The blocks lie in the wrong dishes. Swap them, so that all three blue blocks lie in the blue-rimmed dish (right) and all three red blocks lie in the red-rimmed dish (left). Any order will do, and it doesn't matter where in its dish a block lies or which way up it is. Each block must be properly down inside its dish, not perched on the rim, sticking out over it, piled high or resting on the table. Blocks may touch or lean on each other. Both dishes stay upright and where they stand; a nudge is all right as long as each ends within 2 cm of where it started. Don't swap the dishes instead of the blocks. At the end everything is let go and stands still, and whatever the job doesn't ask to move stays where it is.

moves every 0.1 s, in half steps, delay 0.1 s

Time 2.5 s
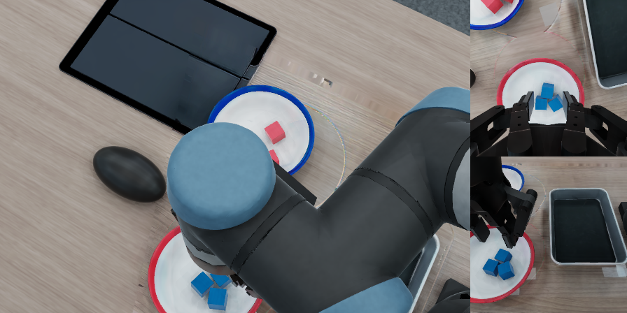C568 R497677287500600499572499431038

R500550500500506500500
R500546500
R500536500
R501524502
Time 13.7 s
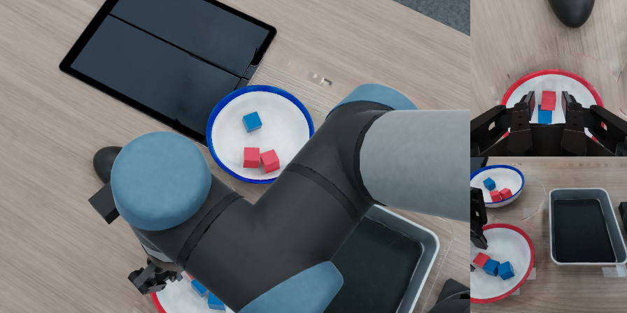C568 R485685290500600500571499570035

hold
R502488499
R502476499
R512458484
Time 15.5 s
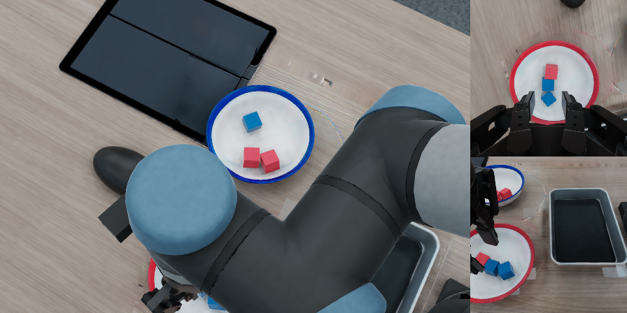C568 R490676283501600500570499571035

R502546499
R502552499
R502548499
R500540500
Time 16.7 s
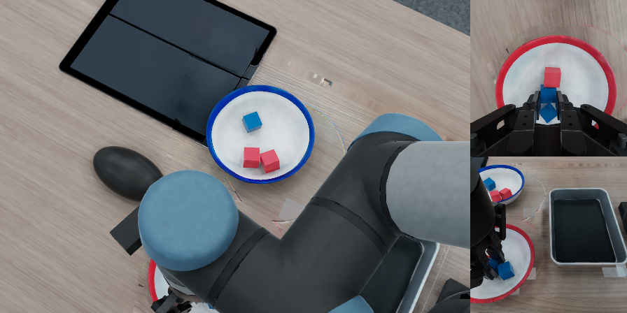C568 R491687282501600500570499571019

R497496502501500502481
R497498502500500500481
hold
hold
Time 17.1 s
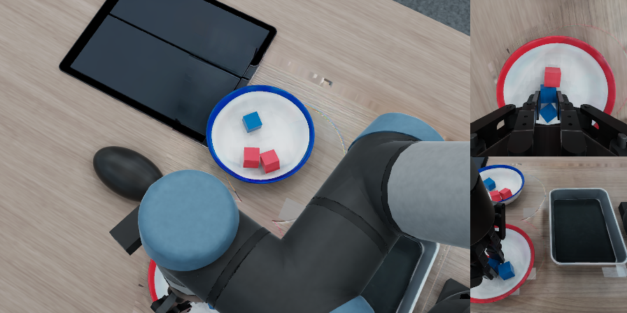C568 R490687282501600500570499571019

hold
R500486500
R500472500
R500452504501498502490
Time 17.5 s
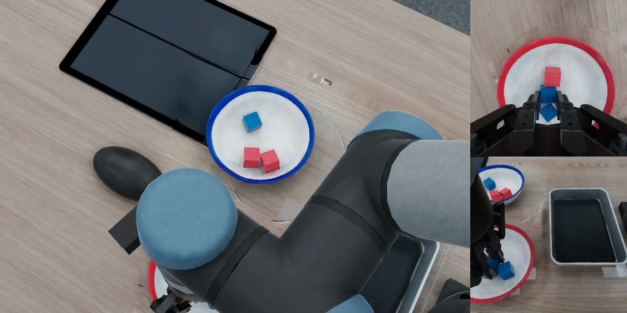C568 R490686282501600500570499571019

R502442508501496502490
R513450532500480500490
R522466552500466500490
R536486585500446500490
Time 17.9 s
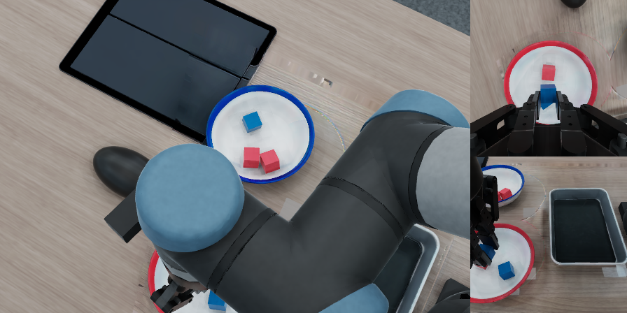C568 R492677285501600500565499576019

R543492602500438500490
R556500620500426500490
R559500625500422500490
R561500629500418500490
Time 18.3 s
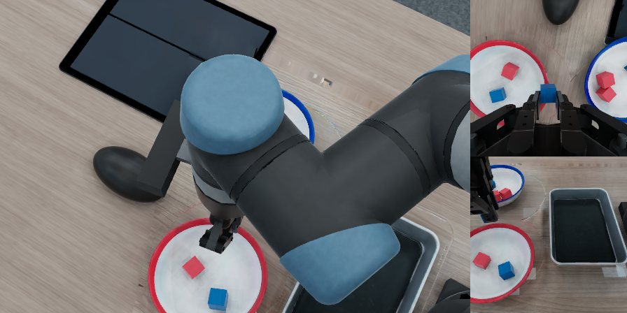C568 R500676304500600501529499596019

R557500626499420498490
R552502613499428498490
R546502603500436500490
R535500574500454500490
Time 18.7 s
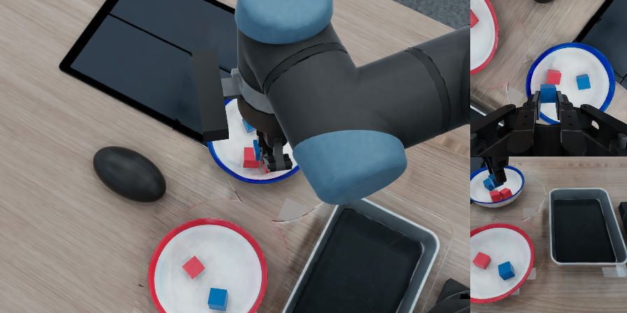C568 R510676326500600500480500598019

R524500555500468500490
R510500526500486500490
R504502511
hold
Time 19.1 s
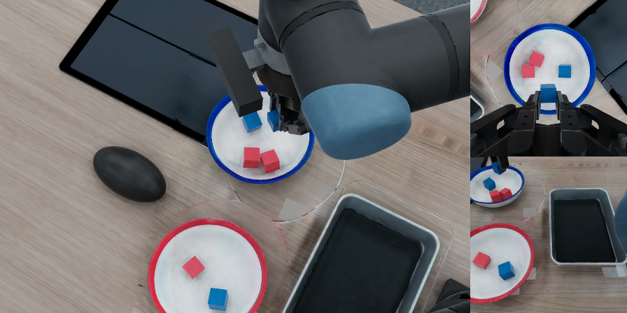C568 R514676334500600501462499593019

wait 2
R503514501
R504528503
R503542501
R501546502
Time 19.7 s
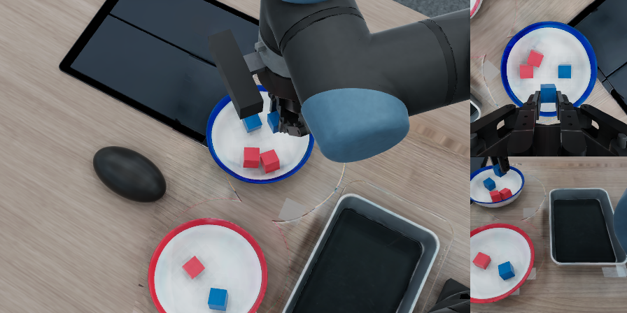C568 R514678335500600501462499593019

R502542499
R502536499
R501524497
R501516497
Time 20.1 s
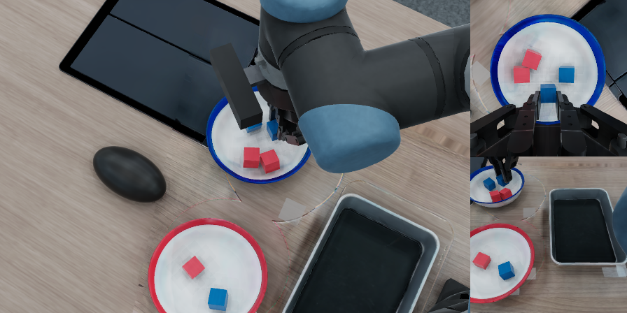C568 R514685335500600501462499593019

R501508497497500499514
R501504497497500499511
R501502497500500500511
hold
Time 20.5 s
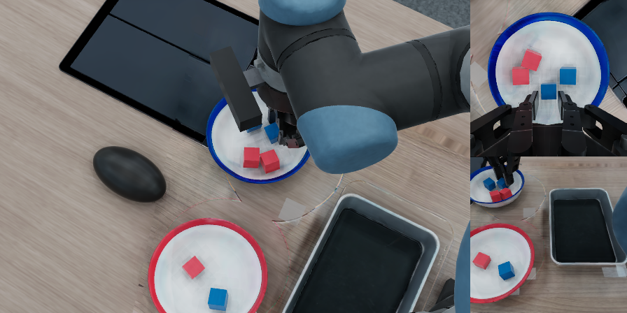C568 R514687335500600500462500593029

hold
hold
hold
R500488500
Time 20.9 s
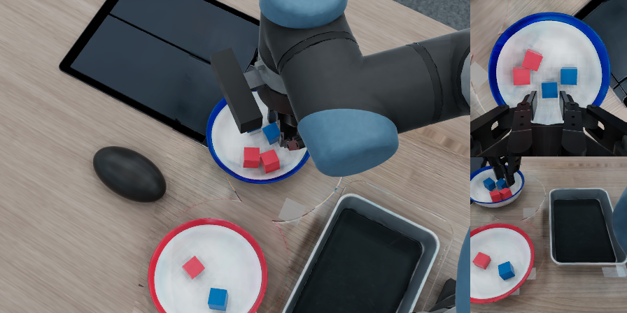C568 R514687335500600501462499593030

R500474500
R489454492500512500500
R480442484500524500500
R462450469500542500500
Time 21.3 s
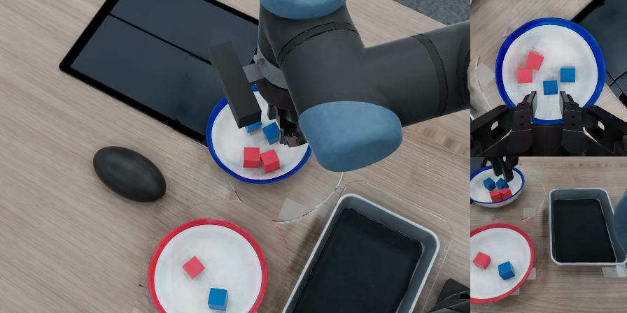C568 R513682334500600500466500594030

R454464459500552500500
R455484461500548500500
R465492471500538500500
R481498486500520500500
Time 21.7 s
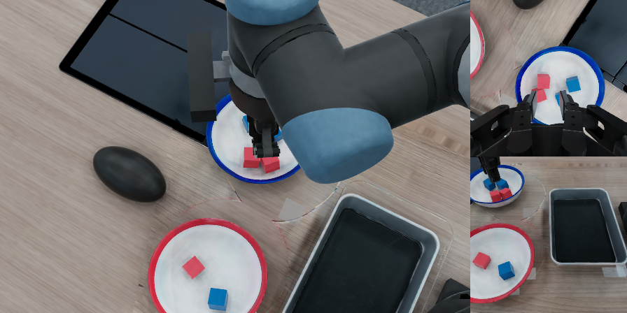C568 R506676327500600500494500600030

R491498496500508500500
R498500501
hold
hold
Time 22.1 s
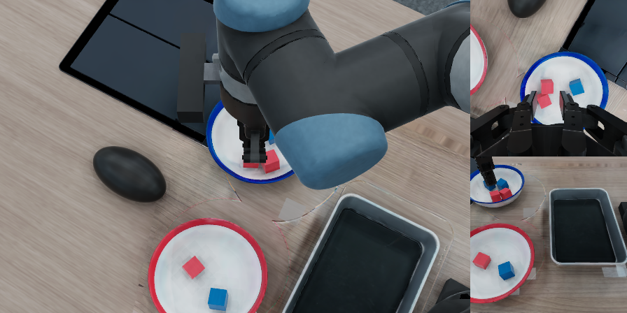C568 R504676326500600500500500600030

hold
R500512500500498500500
R499526498500496500500
R499540498500494500500
R499546498
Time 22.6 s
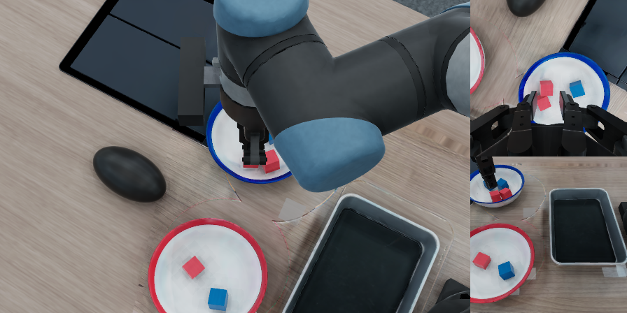C568 R504678326500600500499500600030

R502540499
R501534497
R501522497
R501516497
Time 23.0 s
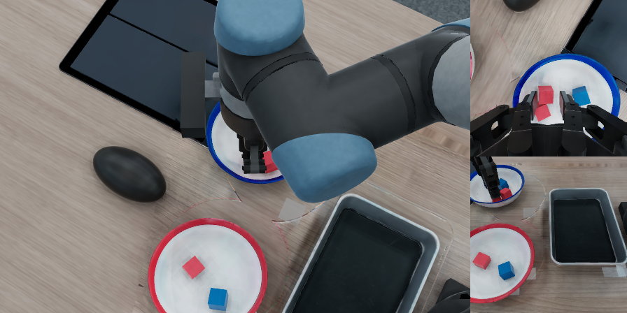C568 R504685326500600500498500600030

R501506497500500500495
R501500497500500500495
R502496499500500500470
R502492499500500500475
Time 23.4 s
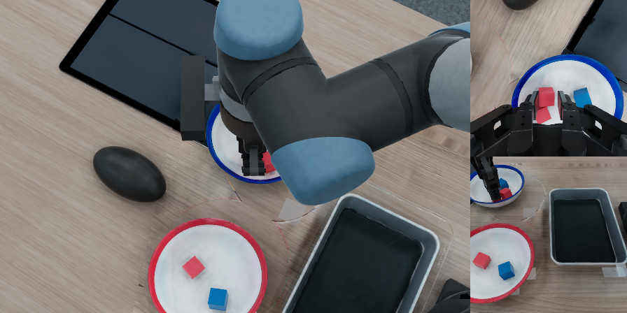C568 R504686326500600500498500600025

R502494499500500500476
R500496500500500500481
R500498500500500500481
R500498500500500500481
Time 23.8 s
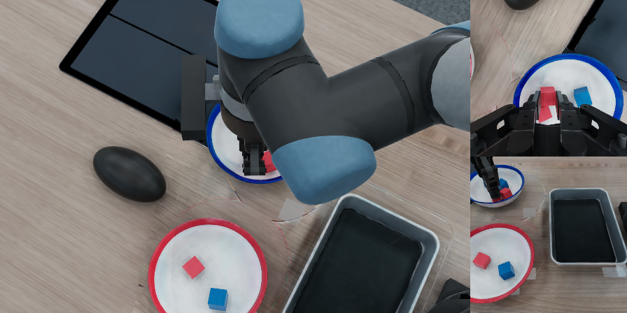C568 R504685326500600500498500600019

R500488500
R500476500
R499458494
R496450489
R488456458
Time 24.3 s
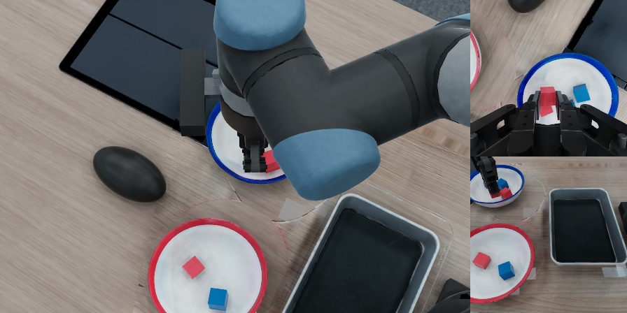C568 R504681325501600499498501600019

R481470430503502501490
R473486396
R470494381500504500490
R470498377
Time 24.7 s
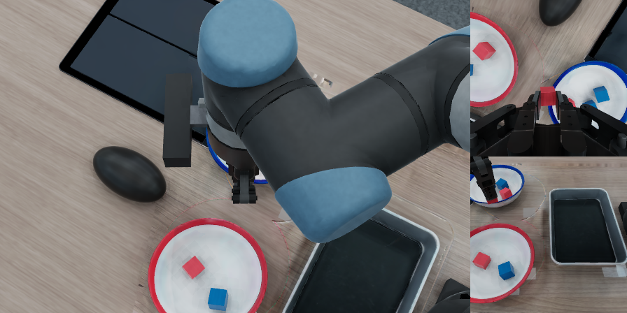C568 R501676312500600500499500600019

R473500382500504500490
R481500410
R487502432
R494500469
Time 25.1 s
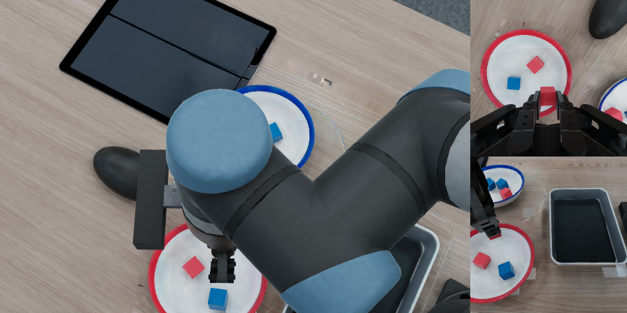C568 R496675293500600500501500600019

R498502485
hold
hold
R502510499
R500522500
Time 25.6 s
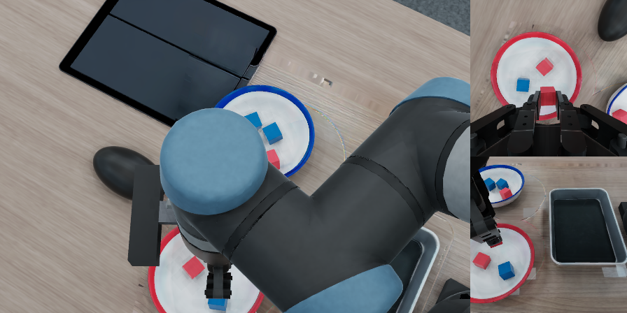C568 R495676290500600500500500600019

R500534500
R499538498
R501534497
R501528497
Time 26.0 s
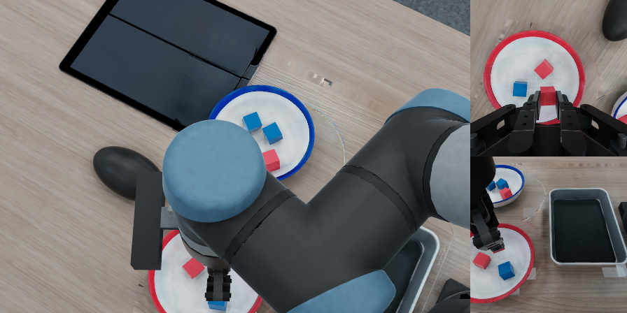C568 R495681290500600501501499600019

R503518498
R503514498
R502508499500500500514
R502506499500500500510
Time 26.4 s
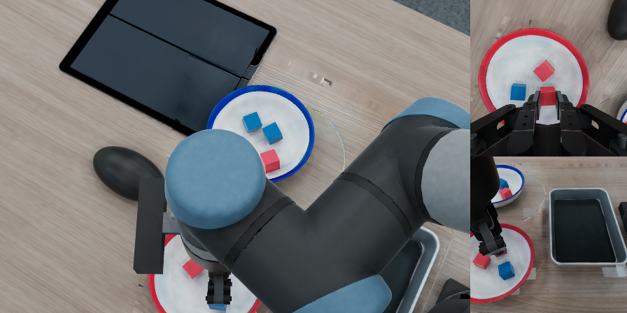C568 R495684290500600501500499600019

R502502499499500498510
hold
hold
hold
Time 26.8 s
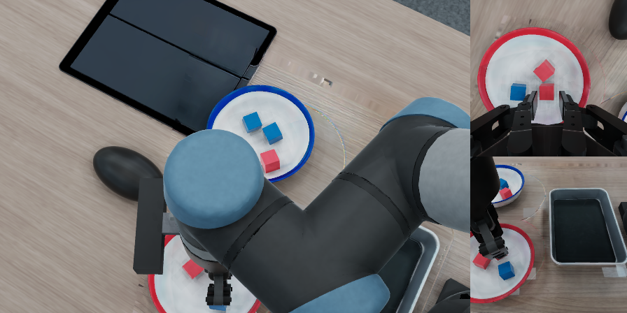C568 R495684290501600500500500600029

hold
R499490498
R501480497
R497462474500508500500
R492454454501516502500
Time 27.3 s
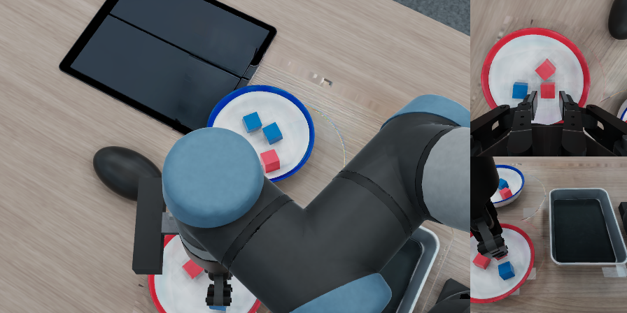C568 R495682289501600500501500600029

R488458442501520502500
R489470449501516502500
R492486470500510500500
R496492489
